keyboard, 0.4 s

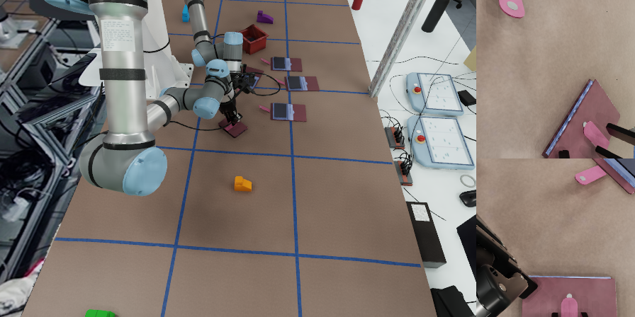R -15 961 887, 15 98 14, 69 0 -72, 25. L -23 975 945, -4 80 -60, -6 -61 -79, 0. Camera 1001, 1 81 59, 100 -1 0

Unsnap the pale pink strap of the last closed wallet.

R> d1 f4 w1 L> x1
